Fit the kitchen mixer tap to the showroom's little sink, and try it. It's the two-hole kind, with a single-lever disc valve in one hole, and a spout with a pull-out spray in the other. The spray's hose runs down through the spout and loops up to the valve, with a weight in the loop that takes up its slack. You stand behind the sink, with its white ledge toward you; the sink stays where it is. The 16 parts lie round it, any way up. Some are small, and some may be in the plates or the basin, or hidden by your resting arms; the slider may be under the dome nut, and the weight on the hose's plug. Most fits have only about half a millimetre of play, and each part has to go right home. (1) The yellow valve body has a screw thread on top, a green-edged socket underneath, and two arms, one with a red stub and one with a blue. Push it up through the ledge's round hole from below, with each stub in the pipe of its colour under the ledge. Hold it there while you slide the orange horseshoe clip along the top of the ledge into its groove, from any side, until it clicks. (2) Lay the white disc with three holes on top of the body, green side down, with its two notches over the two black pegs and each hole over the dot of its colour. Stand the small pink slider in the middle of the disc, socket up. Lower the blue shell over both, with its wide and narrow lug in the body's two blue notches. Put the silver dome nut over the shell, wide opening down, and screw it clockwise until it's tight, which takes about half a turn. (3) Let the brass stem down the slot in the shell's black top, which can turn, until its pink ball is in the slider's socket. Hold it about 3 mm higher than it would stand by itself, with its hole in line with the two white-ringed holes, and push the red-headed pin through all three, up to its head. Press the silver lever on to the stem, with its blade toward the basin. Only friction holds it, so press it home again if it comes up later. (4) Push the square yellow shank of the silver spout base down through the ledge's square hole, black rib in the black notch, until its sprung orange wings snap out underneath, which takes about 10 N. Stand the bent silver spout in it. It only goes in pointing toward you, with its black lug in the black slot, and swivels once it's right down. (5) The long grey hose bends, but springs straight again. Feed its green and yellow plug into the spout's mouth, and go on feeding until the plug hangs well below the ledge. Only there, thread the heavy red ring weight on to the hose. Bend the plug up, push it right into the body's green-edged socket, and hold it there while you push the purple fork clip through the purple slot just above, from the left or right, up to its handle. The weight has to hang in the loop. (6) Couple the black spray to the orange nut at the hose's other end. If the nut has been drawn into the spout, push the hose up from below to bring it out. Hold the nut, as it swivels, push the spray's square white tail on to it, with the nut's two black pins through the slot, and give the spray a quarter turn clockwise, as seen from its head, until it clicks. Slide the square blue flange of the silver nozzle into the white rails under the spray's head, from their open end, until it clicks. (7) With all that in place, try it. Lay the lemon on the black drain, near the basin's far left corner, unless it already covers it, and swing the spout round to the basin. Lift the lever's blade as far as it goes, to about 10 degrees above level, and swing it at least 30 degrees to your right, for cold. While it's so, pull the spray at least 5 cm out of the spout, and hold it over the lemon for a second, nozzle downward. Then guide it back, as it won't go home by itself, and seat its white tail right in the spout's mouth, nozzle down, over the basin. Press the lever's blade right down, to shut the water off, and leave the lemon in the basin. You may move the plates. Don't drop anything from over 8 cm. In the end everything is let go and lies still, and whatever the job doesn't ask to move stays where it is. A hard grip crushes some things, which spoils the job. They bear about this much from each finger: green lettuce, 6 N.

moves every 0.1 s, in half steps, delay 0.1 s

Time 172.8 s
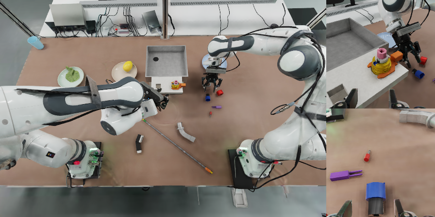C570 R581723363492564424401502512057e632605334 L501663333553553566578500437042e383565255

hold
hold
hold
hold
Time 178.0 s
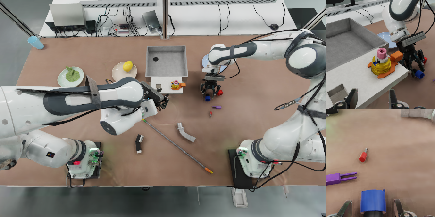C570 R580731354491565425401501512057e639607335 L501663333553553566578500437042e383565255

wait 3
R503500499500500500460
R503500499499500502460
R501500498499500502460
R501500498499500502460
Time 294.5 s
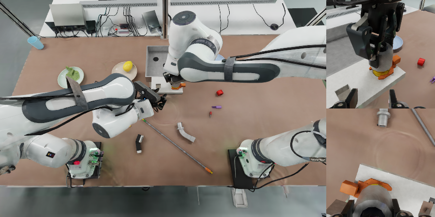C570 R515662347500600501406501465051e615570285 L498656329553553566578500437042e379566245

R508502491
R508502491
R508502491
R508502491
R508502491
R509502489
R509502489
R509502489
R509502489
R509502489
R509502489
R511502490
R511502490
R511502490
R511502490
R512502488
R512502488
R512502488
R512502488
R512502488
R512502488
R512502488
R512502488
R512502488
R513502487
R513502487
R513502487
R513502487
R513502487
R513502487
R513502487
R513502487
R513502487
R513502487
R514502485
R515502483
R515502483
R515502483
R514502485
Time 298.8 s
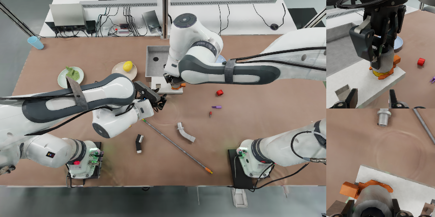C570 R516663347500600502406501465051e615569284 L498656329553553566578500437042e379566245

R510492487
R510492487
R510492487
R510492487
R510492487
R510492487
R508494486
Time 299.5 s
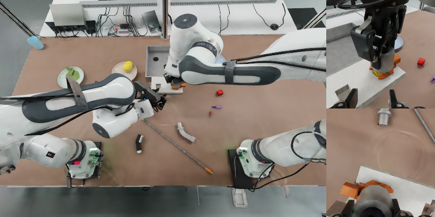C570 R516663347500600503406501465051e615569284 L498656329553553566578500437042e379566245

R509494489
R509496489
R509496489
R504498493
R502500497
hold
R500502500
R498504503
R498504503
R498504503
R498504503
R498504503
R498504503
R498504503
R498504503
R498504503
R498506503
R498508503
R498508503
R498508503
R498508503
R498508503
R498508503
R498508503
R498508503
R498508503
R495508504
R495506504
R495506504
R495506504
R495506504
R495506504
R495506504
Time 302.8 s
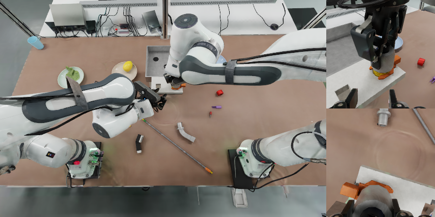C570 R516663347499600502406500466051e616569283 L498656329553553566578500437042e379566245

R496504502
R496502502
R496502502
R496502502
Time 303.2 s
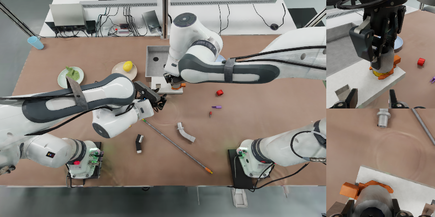C570 R516663347500600501406500466051e615569285 L498656329553553566578500437042e379566245

R496502502
R496502502
R496502502500516500490
R496504502500532500490
R496504502500544500490
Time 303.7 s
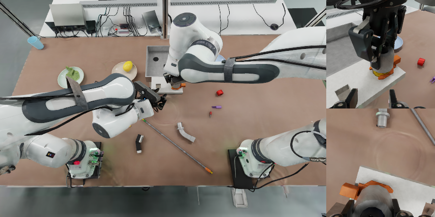C570 R516663347500600501405501470051e615570285 L498656329553553566578500437042e379566245

R496502502502550501490
R496502502502552501490
R496502502502552501490
R496502502502552501490
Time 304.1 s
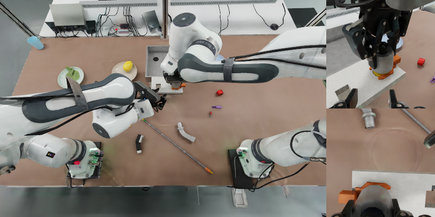C570 R516663347501600500400501495051e615570285 L498656329553553566578500437042e379566245

R496502502502552501490
R496504502502552501490
R496504502501552503490
R496504502501552503490
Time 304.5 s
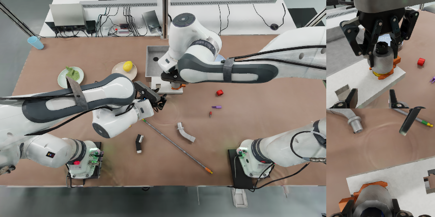C570 R516663347501600501402501522051e615570285 L498656329553553566578500437042e379566245

R496504502501554503490
R496504502501538503490
R495504501501522503490
R495504501501510503490
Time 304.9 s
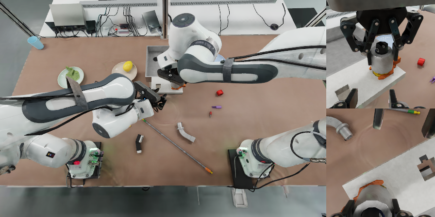C570 R516664347502600501410501544051e614570285 L498656329553553566578500437042e379566245

R495502501
R495502501
R495502501
R495502501
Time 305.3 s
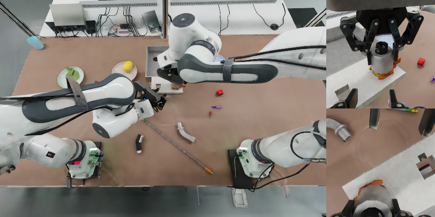C570 R516664347502600501411501546051e614570285 L498656329553553566578500437042e379566245

R495502501
R495504501501516503490
R496504500501532503490
R496504500502544504490
R496504500502550504490
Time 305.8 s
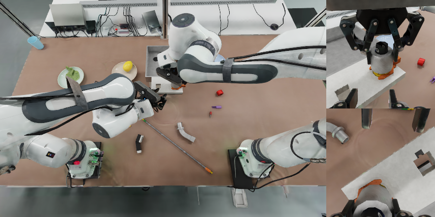C570 R516664347502600501416501555051e614570285 L498656329553553566578500437042e379566245

R496504500501552505490
R496504500501552505490
R496504500501552505490
R496504500501552505490
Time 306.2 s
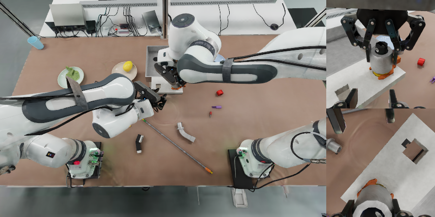C570 R516664347502600501434501575051e614570285 L498656329553553566578500437042e379566245

R495504501501554505490
R495504501501554505490
R495504501501554505490
R495504501501552505490
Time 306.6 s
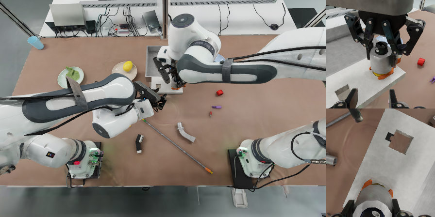C570 R516664347503600501457500590051e614570285 L498656329553553566578500437042e379566245

R495504501503552507490
R495504501503554507490
R496506502503554507490
R496506502503554507490
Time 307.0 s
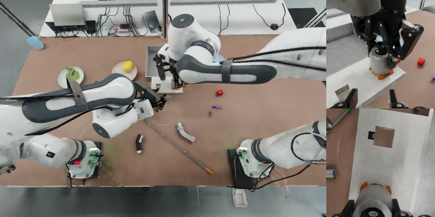C570 R515664347503600501484500599051e614570285 L498656329553553566578500437042e379566245

R496506502503552507490
R496506502503552507490
R496506502503552507490
R495506504503554507490
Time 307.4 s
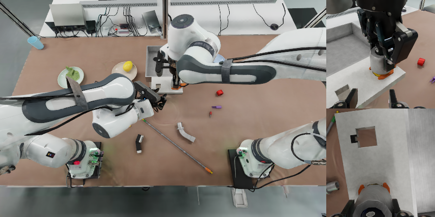C570 R515664347503600501511499599051e614570285 L498656329553553566578500437042e379566245

R495506504503554507490
R495506504503554507490
R497506505503554507490
R497506505503554507490
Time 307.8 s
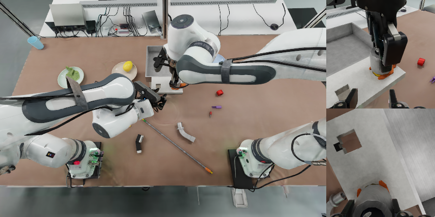C570 R515664347504600500539498592051e613570285 L498656329553553566578500437042e379566245

R497506505503538507490
R497506505503520507490
R497506505503510507490
R497506505503504507490
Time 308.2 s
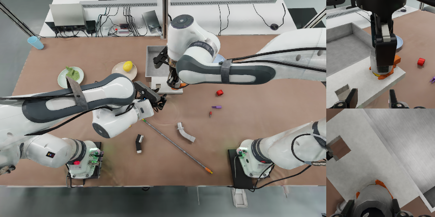C570 R515664347504600500554498584051e613570285 L498656329553553566578500437042e379566245

R497506505503504507490
R497506505503502507490
R497506505503502507490
R497506505503502507490
R497506505503518507490
R497506505503534507490
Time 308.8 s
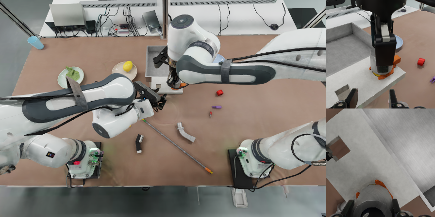C570 R515664347504600500556498583051e613570285 L498656329553553566578500437042e379566245

R497506505505546508490
R497506505505550508490
R497506505506552506490
R499506506506552506490
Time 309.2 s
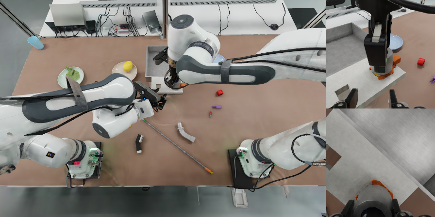C570 R515664347503600500573497568051e613570284 L498656329553553566578500437042e379566245

R499506506506552506490
R499506506506552506490
R499506506506554506490
R499506506506554506490
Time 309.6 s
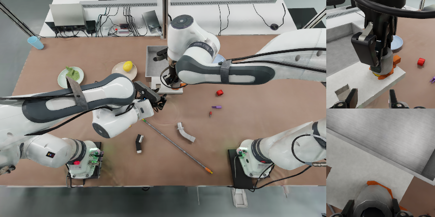C570 R515664347503600500589497546051e613570284 L498656329553553566578500437042e379566245

R499506506506552506490
R499506506506552506490
R500506507504552505490
R500506507504552505490
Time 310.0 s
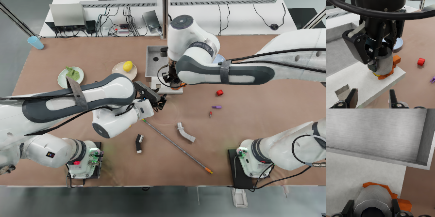C570 R515665347503600500598497519051e613570284 L498656329553553566578500437042e379566245

R500506507504552505490
R500506507504552505490
R501506505504536505490
R501504505504522505490
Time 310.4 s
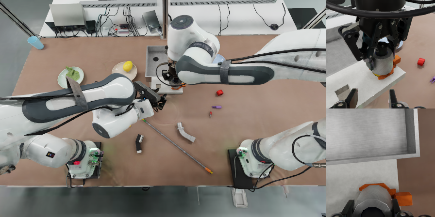C570 R515665347503600500600497493051e613570284 L498656329553553566578500437042e379566245

R501504505504510505490
R501504505504504505490
R501504505504502505490
R501504505
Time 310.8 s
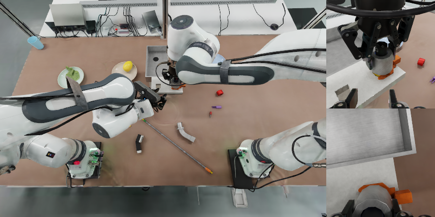C570 R515665347503600500599497487051e613570284 L498656329553553566578500437042e379566245

R501504505
R501504505
R501504505504514505490
R501504505504526505490
R501504505504534505490
R501504505505538503490
R501504505505538503490
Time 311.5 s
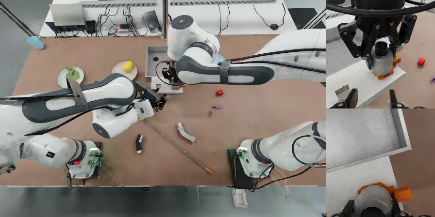C570 R515665347503600500597497475051e613570284 L498656329553553566578500437042e379566245

R501504505505540503490
R501504505505540503490
R501504505505540503490
R502504504505538503490
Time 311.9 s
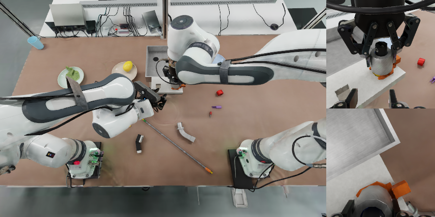C570 R515665347503600500589497455051e613570284 L498656329553553566578500437042e379566245

R502504504505538503490
R502504504505538503490
R502504504505540503490
R502504504505540503490
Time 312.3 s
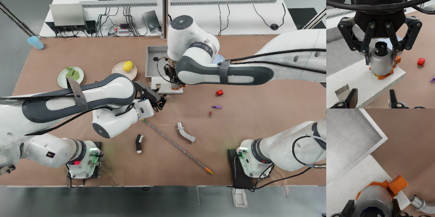C570 R515665347503600500578498438051e613570284 L498656329553553566578500437042e379566245

R502504504505540503490
R502504504505538503490
R502504504503538502490
R503504502503540502490
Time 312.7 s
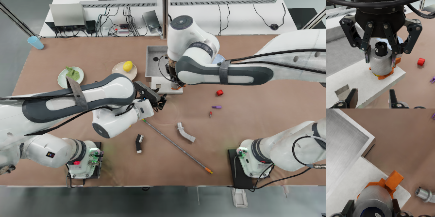C570 R515665347502600500563498423051e613570284 L498656329553553566578500437042e379566245

R503504502503540502490
R503504502503540502490
R503504502503540502490
R503504502503540502490
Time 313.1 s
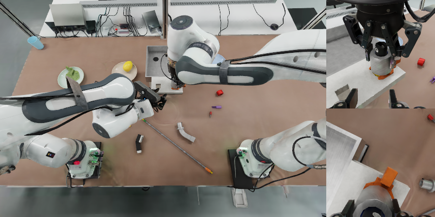C570 R515665347502600500546499411051e612570284 L498656329553553566578500437042e379566245

R503504502503540502490
R503504502503538502490
R502504501503540502490
R503504502502540504490
